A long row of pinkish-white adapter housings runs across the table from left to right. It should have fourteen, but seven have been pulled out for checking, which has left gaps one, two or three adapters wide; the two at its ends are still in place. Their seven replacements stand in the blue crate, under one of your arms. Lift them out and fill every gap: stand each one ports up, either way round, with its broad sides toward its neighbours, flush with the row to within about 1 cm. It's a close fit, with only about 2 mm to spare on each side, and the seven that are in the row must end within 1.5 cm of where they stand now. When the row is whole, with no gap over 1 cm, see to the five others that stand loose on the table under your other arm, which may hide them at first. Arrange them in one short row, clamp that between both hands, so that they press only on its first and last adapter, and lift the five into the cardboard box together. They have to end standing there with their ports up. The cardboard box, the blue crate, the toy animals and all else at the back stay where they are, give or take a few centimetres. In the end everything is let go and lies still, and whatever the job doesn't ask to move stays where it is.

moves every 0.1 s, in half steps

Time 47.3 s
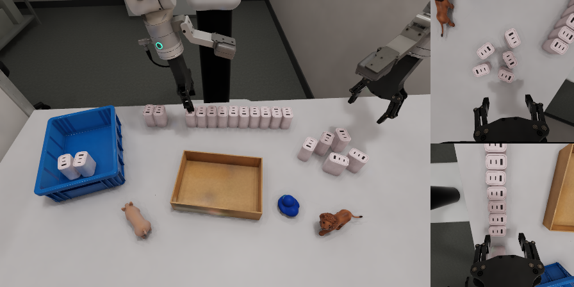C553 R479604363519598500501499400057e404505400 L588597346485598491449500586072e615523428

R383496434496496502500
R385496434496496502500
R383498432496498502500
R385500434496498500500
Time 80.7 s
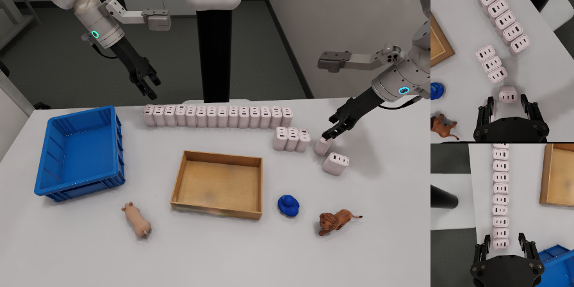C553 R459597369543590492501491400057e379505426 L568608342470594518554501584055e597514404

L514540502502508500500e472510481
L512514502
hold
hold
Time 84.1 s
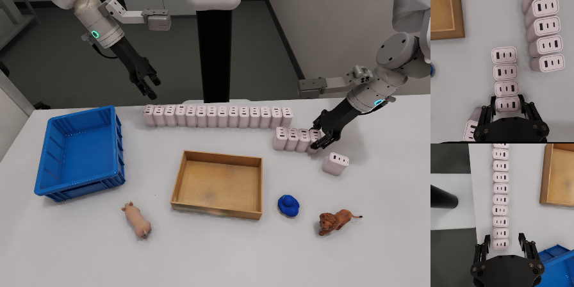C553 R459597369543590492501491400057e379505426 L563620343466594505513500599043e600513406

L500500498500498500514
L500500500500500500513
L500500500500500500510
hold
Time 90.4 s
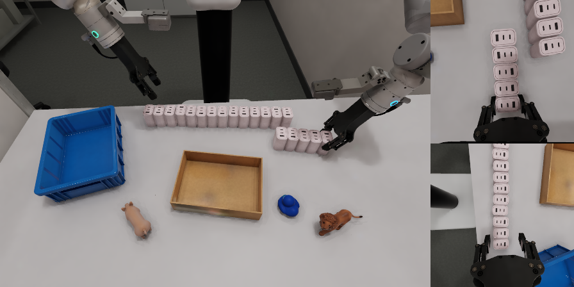C553 R459597369543590492501491400057e379505426 L570620342466594504513500599044e601515408

L500500500500500500513
L500500500500500500510
hold
hold
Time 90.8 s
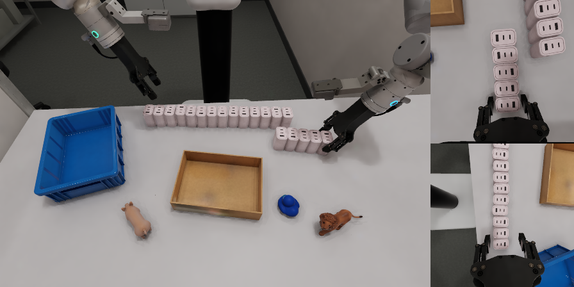C553 R459597369543590492501491400057e379505426 L570620342466594504513500599055e601515408

hold
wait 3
R528504491498502500460 L504470500
R556508481498502500460 L508440498
R595510474498502500460 L516440494500478504485
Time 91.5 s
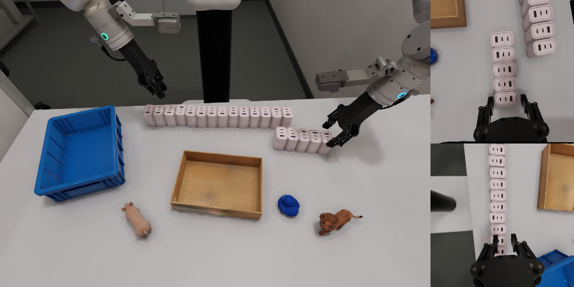C553 R466598366542590490499490401019e383507420 L571614342465594504510500600052e604512410

R613514466496506500474 L518458492500456508485
R627514467496506500487 L524482499500438510489
R629516467496506500500 L524492497500430512500
R631516463496506498500e591556438 L526500505502430514500
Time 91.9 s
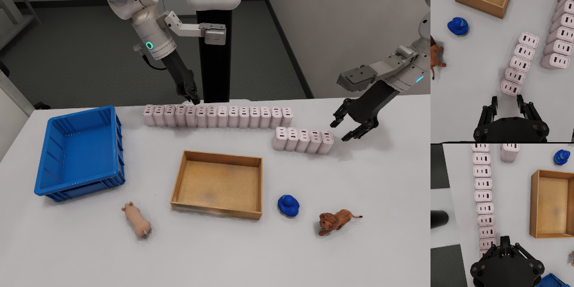C553 R490601358541590485493486401000e398514406 L576610340460591486464499593039e612510419

R629516465498506498500e599558446 L524502505502430514500
R629518465496506500500 L524502505504428512500
R631516463496506500500 L524502505504430512500
R617520470498506500500 L524502503502430512500
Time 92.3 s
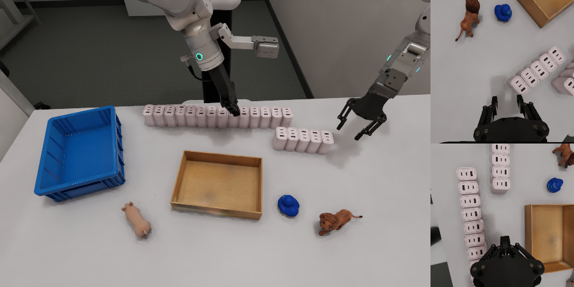C553 R515604350540589480489483402000e419523397 L582610340465587466422492561039e618512429

R599522476 L524504505502430512500
R578536486 L520504506502436512500
R566544489500502498500 L520506504502440512500
R550552495 L506524504502458508500
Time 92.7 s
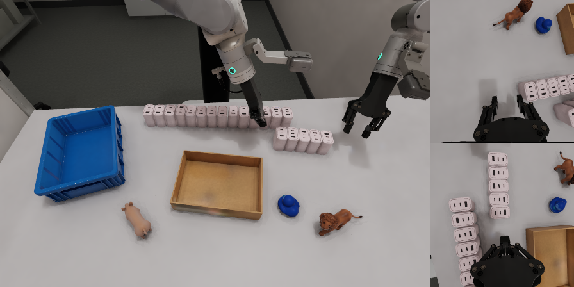C553 R531611347541589479487483402000e435528395 L587611340477585453403484520039e621514436

R542552497 L490544506502476504500
R528550499 L478550506500490502500e490532492
R516548500 L480548506e490532492
R506530502 L490528504
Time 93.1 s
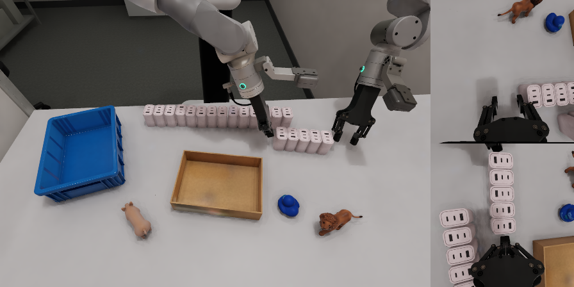C553 R536620346540589479487483402000e443531396 L583620341479585452402483513039e619518435

R502512502 L498510502
L502498496
hold
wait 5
R504498500 L496500502
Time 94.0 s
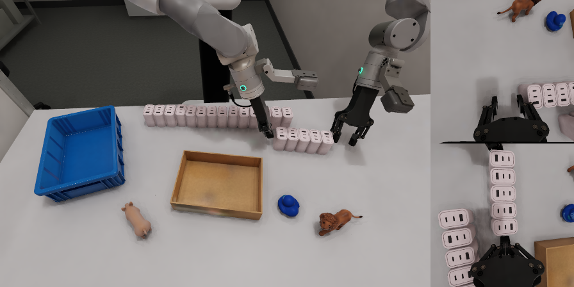C553 R536620346540589479487483402000e444532397 L583621340479585452402483512039e619519434

R508498500 L490500502
R508498500 L488500502
R504498498 L488500502
R504498498 L490500502
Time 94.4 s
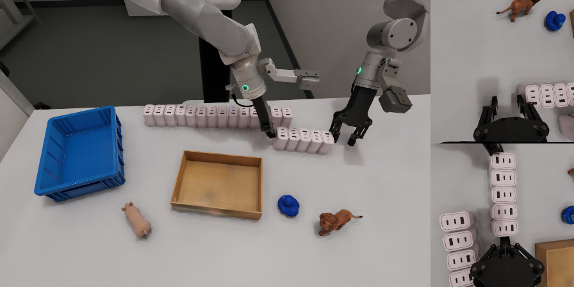C553 R537620346540589479487483402000e445532397 L582621340480585452402484512039e619519434

R506498498 L488500502
R506498498 L490500502
R506496500 L490500504
R504496500 L492500504
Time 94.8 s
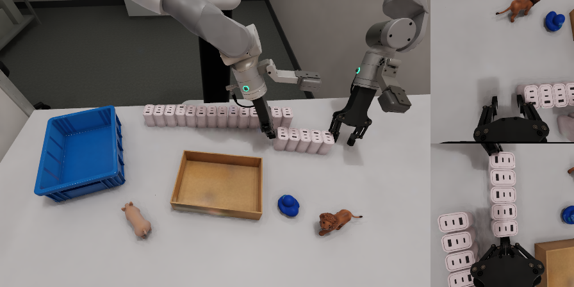C553 R537621346540589479487483402000e446532397 L582621340480585451402484512039e619519434

R504496500 L492500504
R504488500 L492492504
R504482500 L494486502
R504466500 L494470498
R504456500 L494456496
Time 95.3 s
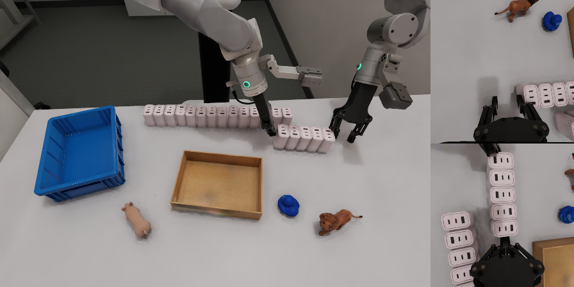C553 R537617346539590479487482402000e445531396 L582618341480586452402484512039e620518435

R506468500 L494466496
R506486500 L496484496
R504494502 L494496498
R504494502 L494496498
R504496502 L494496498
R504496502 L494496498
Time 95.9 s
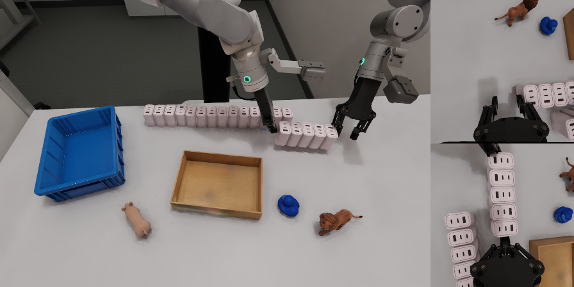C553 R537615346539589479487482402000e444529395 L582615341480585452402484512038e620516436

R504496502 L494496498
R504496502 L494498500
R504498502 L496498500
L496498500
L496498500
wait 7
R502472500 L496474500
R502448500 L496448500
R486438488 L480440486
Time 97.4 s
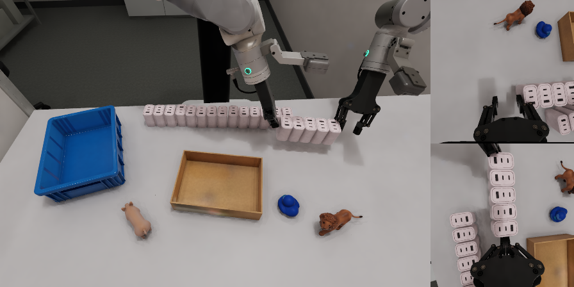C553 R537608346540589479487483402000e441527394 L581608341480585452402483512038e621515437

R466446479 L460446477
R437470461 L431468463
R419490450 L413488450
R407502446 L403500448
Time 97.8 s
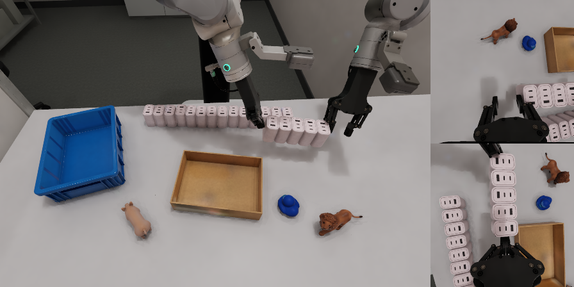C553 R524603339540589480487484402000e432521393 L568603333480585452402484512037e617517429

R409500446 L403498448
R409500446 L403498448
R409500446 L403498448
R409502446 L405498448
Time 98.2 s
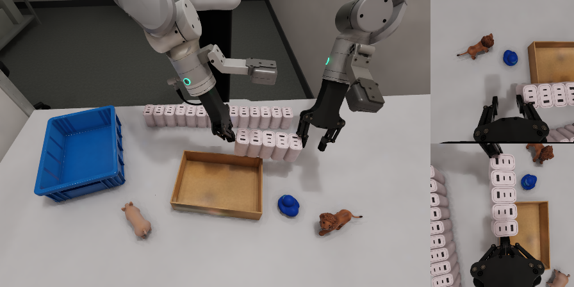C553 R506603328540589479487483402000e424518394 L550604323480585452402484512037e607522416

R409500446 L405496448e431534443
R409500446 L405496448e425532446
R409502446e482502506 L405500450
R425512456e494512506 L421512460
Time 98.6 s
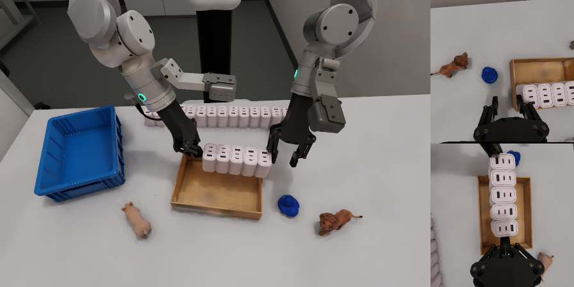C553 R488603318540589479487483402000e420517395 L532603313480585452402484512037e593527406

R441524467 L437518465
R470544485 L464540481
R492558496 L486554494
R506562506 L502564502
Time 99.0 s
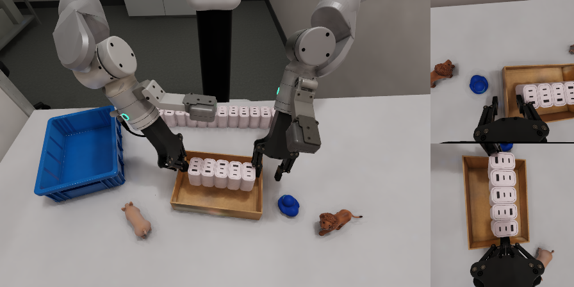C553 R482611314540589478486483402000e422521395 L526611309479585451402483513037e585530402

R504556504 L500558504
R502546504 L498546504
R502540504 L498540504
R502524502 L498524502
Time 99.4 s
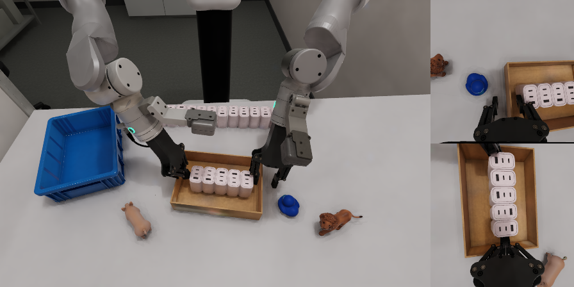C553 R482619314540589479486483402000e427525395 L526619309479585452402483512037e582533402

R504510504 L500512502
R504502502 L500504500
R504502502
R502502502 L498504502
R502502502 L498504502
R502502502
R502502502
R502502502
R502502502
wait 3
R498502502 L504504500
R492500504 L508504500
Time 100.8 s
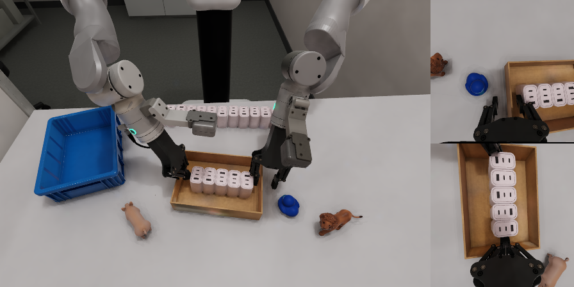C553 R482620315540589479487483402000e427526396 L526619309479585452402483512037e582533402

R488500504 L510502500
R486500502 L512502500
R488500498 L512502498
R488500498 L512504498
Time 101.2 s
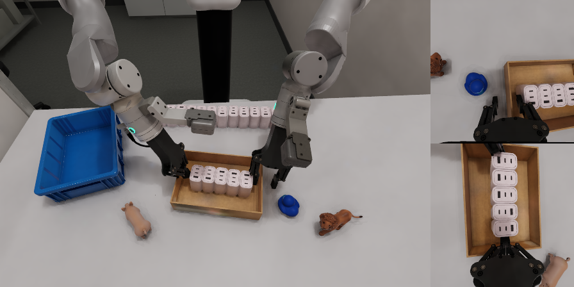C553 R481620315541589479488483402000e426526396 L526619310478585452403482513037e582533402

R488502496 L512504498
R488502498 L512504498
R490502498 L514504498
R490502498 L512502498
R492502498 L510502498
R494500498 L510502498
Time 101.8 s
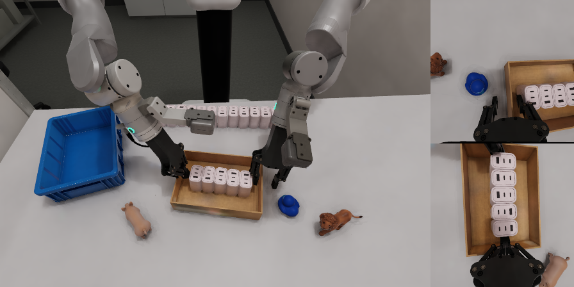C553 R481620315541589479487483402000e426526396 L526619310478585452402482513038e582533402

R494500498 L508502498
R496500498 L504500500
hold
hold
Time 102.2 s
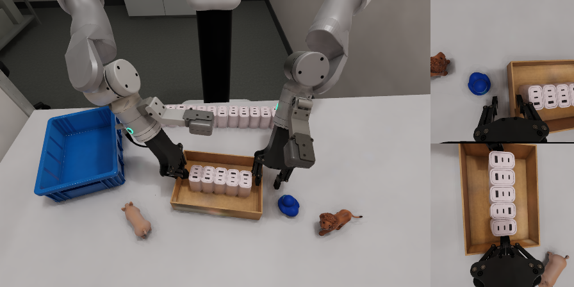C553 R480619315540589479487483402000e425525396 L527620309479585452402483512038e582533402

hold
hold
R496476502 L498478500
R492452502 L500456500
R476438501498500500540 L506436494500500502533
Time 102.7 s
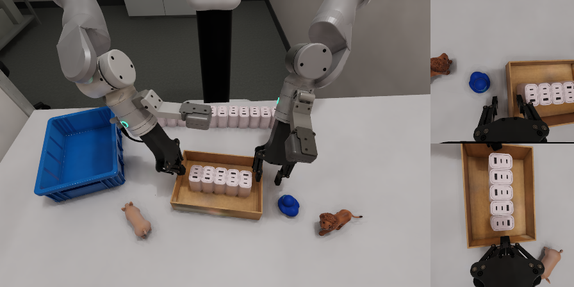C553 R478614316539589479487483402004e421522396 L528615310479586453402483512043e585531403

R468436503498498500540 L514434492500502502533
R446432507500500498540 L536430489498500500523
R434430507500500498540 L550428489498500500506
R438442505500500500531 L548438489
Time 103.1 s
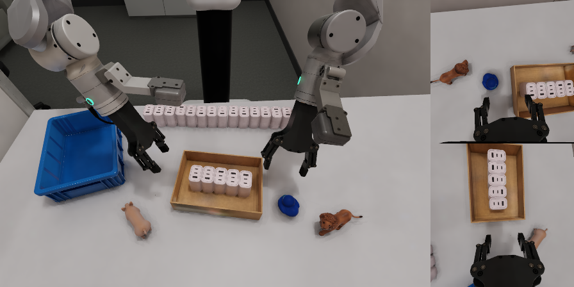C553 R467601317540589479487483402061e409515399 L535602309479586453402483513071e591526404

R456454505498500500517 L536450491
R480476504498500500505 L516474496
R492492502 L504488496
R504498502 L496498500
